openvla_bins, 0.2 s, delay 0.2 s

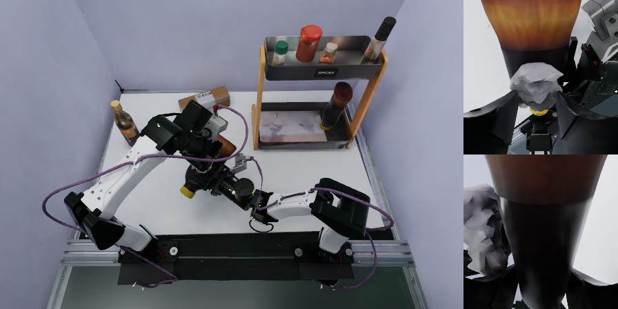R -111 75 855, -75 -54 39, 29 25 92, 55. L -91 18 808, 32 14 94, 75 56 -34, 49. Camera 949, 0 -51 -86

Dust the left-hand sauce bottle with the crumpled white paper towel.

128 128 128 128 128 129 40 128 128 128 128 128 128 16
